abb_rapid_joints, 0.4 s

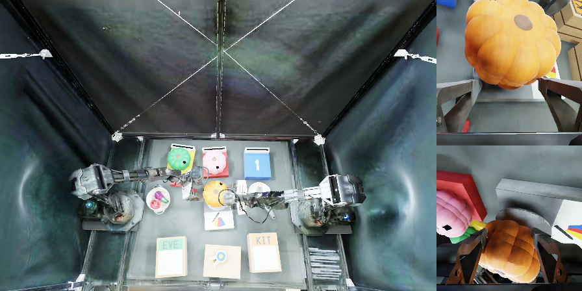R joints -2 -2 39 -49 21 34, 69 -55 108, 29 58 -76, -94 1 -34, 62. L joints 26 -2 44 -82 30 83, 75 68 112, -21 -75 -63, -94 -2 34, 65. Camera -227 4 1244, 44 0 -90, 1 -100 1
T_ROB_R: MoveAbsJ [-2.3,-2.3,39.2,-48.7,21.0,34.2], vmax, fine, tool0;
T_ROB_R: g_MoveTo 62.4;
T_ROB_L: MoveAbsJ [25.9,-2.4,43.8,-82.0,30.3,83.4], vmax, fine, tool0;
T_ROB_L: g_MoveTo 64.6;

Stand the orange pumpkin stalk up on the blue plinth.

T_ROB_R: MoveAbsJ [-1.8,-5.6,34.4,-38.5,23.9,23.6], vmax, fine, tool0;
T_ROB_R: g_MoveTo 61.7;
T_ROB_L: MoveAbsJ [25.1,-5.3,41.0,-75.8,31.7,74.8], vmax, fine, tool0;
